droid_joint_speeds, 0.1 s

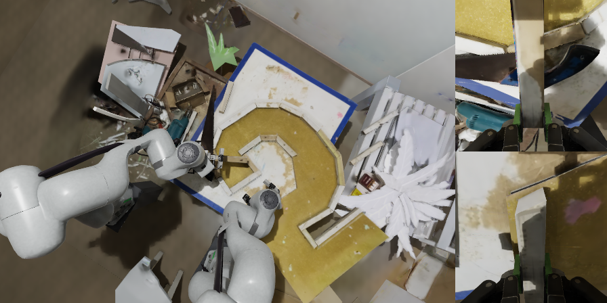R joints 14 -1 -8 -164 -2 151 15, 298 -282 107, -20 -4 -98, -11 -99 6, 26. L joints 2 -3 -38 -147 -2 144 28, 365 51 203, 2 1 -100, -88 -47 -2, 27. Camera 377 -93 1359, 7 4 -100, 53 -85 0

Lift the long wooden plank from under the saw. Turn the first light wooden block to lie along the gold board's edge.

[-0.01, 0.00, 0.01, 0.01, -0.02, -0.01, 0.02, 1.00, 0.00, 0.01, 0.00, 0.01, 0.01, 0.00, -0.04, 1.00]
